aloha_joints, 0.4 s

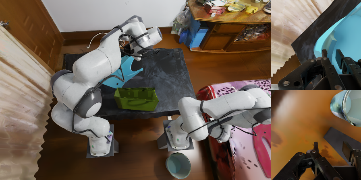R joints -82 53 -17 -141 -64 186 -68, -35 -597 531, -13 16 -98, -57 80 21, 50. L joints -14 -3 -31 -109 39 75 92, 416 136 1141, 10 77 -63, 70 -50 -50, 21. Camera -197 42 1842, 46 -3 -89, -7 -100 0
[-0.251, -0.048, -0.537, -1.900, 0.674, 1.309, 1.599, 0.24, -1.435, 0.919, -0.297, -2.457, -1.109, 3.245, -1.180, 0.57]

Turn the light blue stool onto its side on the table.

[-0.258, 0.019, -0.565, -1.875, 0.813, 1.160, 1.694, 0.00, -1.140, 0.718, -0.433, -2.630, -1.024, 3.239, -0.990, 0.57]
